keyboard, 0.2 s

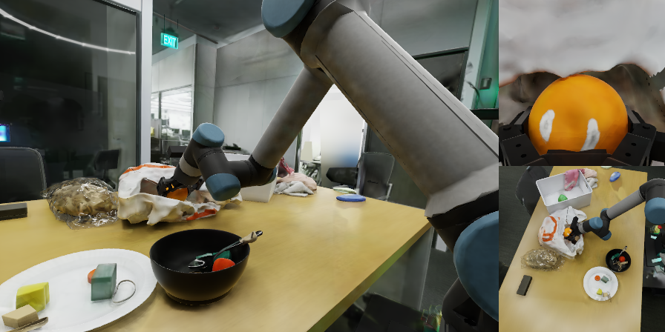R -230 216 779, -46 71 53, 76 0 65, 70. Camera 271, 1 13 99, 100 -7 0

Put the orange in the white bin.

> d5 r9 s6 x39
